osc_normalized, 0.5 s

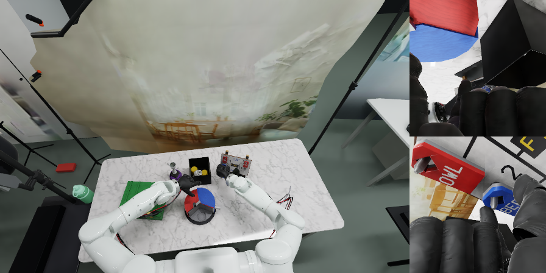R 608 -171 125, 75 -30 -59, -39 -92 -3, 40, tips -2 -112 203, -1 -165 202, -9 -122 125, 3 -126 100, 12 -120 79. L 435 43 187, -22 -38 -90, 87 -49 -1, 62, tips -40 102 222, -32 175 205, -22 124 120, -8 125 110, 5 126 101. Camera -46 -7 1296, 62 -4 -78, -10 -99 -3

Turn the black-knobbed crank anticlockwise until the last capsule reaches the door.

[0.000, 0.000, 0.000, 0.000, 0.000, 0.000, 0.10, 0.000, 0.000, 0.000, 0.000, 0.000, 0.000, 0.000, 0.000, 0.000, 0.000, 0.000, 0.000, 0.000, 0.000, 0.000, -0.062, 0.016, -0.033, 0.026, -0.030, -0.037, -0.38, 0.000, 0.000, 0.000, 0.000, 0.000, 0.000, 0.000, 0.000, 0.000, 0.000, 0.000, 0.000, 0.000, 0.000, 0.000]
